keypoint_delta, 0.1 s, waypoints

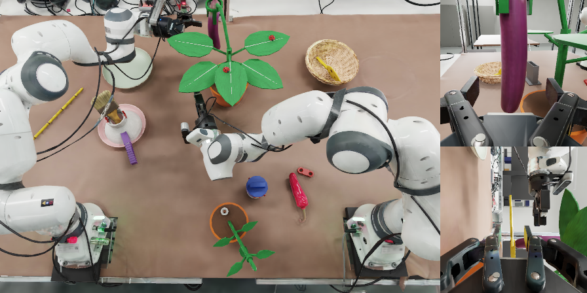R -97 904 551, -27 0 96, -1 -100 0, 35. L -88 815 762, 98 0 -17, -17 0 -98, 75. Camera 1053, -1 94 35, 100 1 0

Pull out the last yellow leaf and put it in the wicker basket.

R493502526500495500501504501 L500499501499503504498501495
